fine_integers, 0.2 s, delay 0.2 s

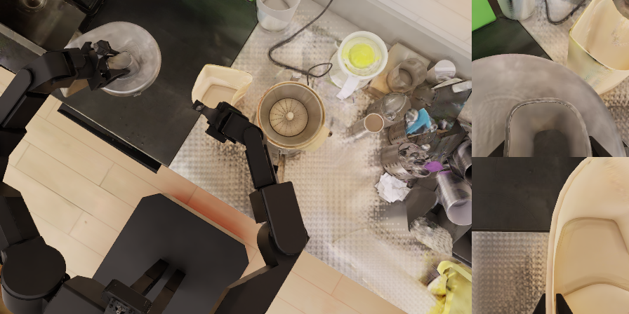R 538 99 200, 7 51 -86, 100 0 8, 5. L 514 345 376, 61 -46 -65, -61 -80 0, 43. Camera 386 -72 1392, 7 4 -100, 52 -86 0
53838,9904,20025,-19255,-19746,-6050,456,51426,34492,37578,24951,-8406,11501,4346

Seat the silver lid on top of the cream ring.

54269,7973,18184,-19539,-19595,-6086,0,51420,34497,37561,24939,-8411,11496,0
